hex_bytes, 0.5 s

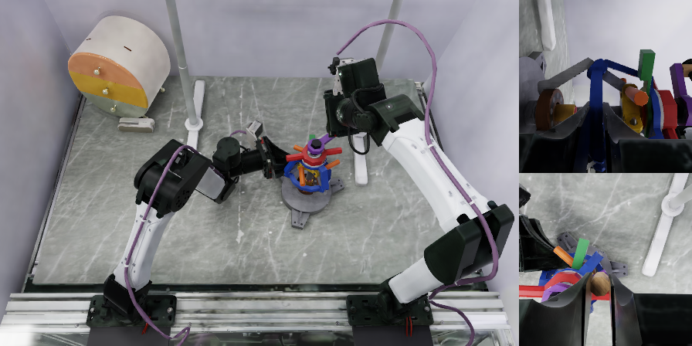R 199 701 547, -14 73 67, 97 -2 23, 17. L 128 844 533, 96 -4 29, -5 -100 3, 12. Camera 954, 3 86 51, 100 -4 0

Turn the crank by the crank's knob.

7628367A884E7CF800FFF8057EF80F8198027D3FFF
